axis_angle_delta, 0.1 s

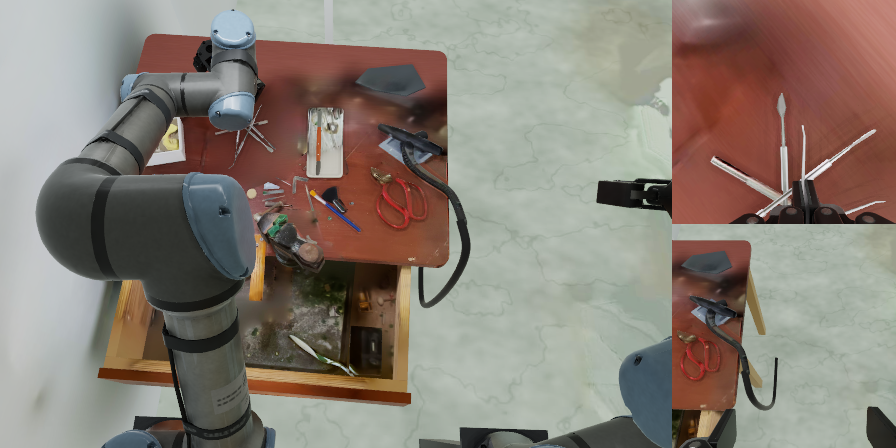R 368 -371 425, 49 0 -87, -1 -100 -1, 88. L 733 247 30, 11 13 -99, 75 -67 0, 5. Camera 74 8 1012, 37 1 -93, 3 -100 0

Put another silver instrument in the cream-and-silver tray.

left position: 0.0 0.0 0.3; rotation: -0.01 -0.06 -1.00 0.3; gripper: 0.0
